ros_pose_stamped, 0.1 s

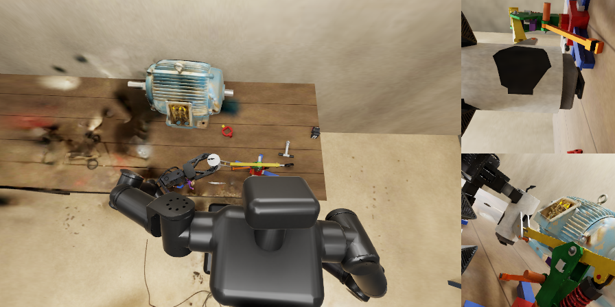R 152 -37 112, 60 80 -9, 38 -37 -85, 27. L 305 196 168, 51 -86 -9, 86 51 -3, 65. Camera 50 92 1179, 29 2 -96, 8 -100 0
right_pose: {position: {x: 0.1519, y: -0.0371, z: 0.1118}, orientation: {x: -0.736, y: 0.034, z: -0.381, w: 0.559}}
right_gripper: {position: 0.0272}
left_pose: {position: {x: 0.3051, y: 0.1964, z: 0.1682}, orientation: {x: 0.355, y: 0.647, z: -0.344, w: 0.581}}
left_gripper: {position: 0.0647}

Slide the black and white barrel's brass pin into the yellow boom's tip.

right_pose: {position: {x: 0.1521, y: -0.0373, z: 0.1117}, orientation: {x: -0.736, y: 0.034, z: -0.380, w: 0.558}}
right_gripper: {position: 0.0282}
left_pose: {position: {x: 0.3065, y: 0.1832, z: 0.1702}, orientation: {x: 0.355, y: 0.645, z: -0.345, w: 0.582}}
left_gripper: {position: 0.0233}
